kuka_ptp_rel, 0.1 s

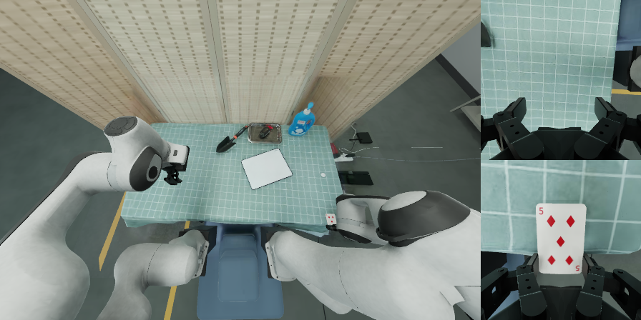R joints -40 14 -20 -163 45 173 -150, 100 -562 7, 0 1 -100, 0 -100 -1, 52. L joints -1 -40 1 -153 0 112 45, 332 249 317, -1 -1 -100, -100 0 1, 85. Camera 152 -25 891, 38 2 -92, 2 -100 -1

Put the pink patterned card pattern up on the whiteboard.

R: PTP_REL {A1 3.38, A2 -1.46, A3 -4.28, A4 -0.70, A5 -4.70, A6 -0.62, A7 3.76}
R: GRIP(11.7)
